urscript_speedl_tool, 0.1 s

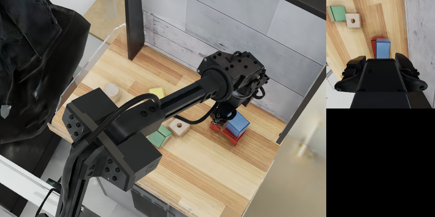R 121 767 324, 0 100 0, 71 0 70, 52. Camera 855, 0 92 40, 100 0 0

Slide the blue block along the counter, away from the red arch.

speedl(in_tool([0.000, 0.000, 0.005, 0.00, 0.00, 0.00]), a=5)
rq_move(0)
